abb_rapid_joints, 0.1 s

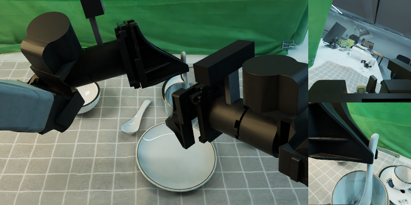R joints 39 80 43 15 0 0, 323 -35 150, 72 59 -37, 63 -77 1, 67. L joints -24 103 55 63 51 -36, 355 -20 238, 24 -96 17, -90 -16 40, 15. Camera 8 30 519, 69 -2 -73, 1 -100 3
T_ROB_R: MoveAbsJ [39.3,80.1,43.3,15.2,0.3,-0.3], vmax, fine, tool0;
T_ROB_R: g_MoveTo 67.5;
T_ROB_L: MoveAbsJ [-23.9,103.2,55.4,63.1,50.9,-35.6], vmax, fine, tool0;
T_ROB_L: g_MoveTo 14.8;

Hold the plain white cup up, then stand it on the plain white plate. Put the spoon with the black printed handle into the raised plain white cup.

T_ROB_R: g_MoveTo 51.8;
T_ROB_L: MoveAbsJ [-24.6,104.2,54.2,67.5,50.3,-35.2], vmax, fine, tool0;
T_ROB_L: g_MoveTo 0.0;
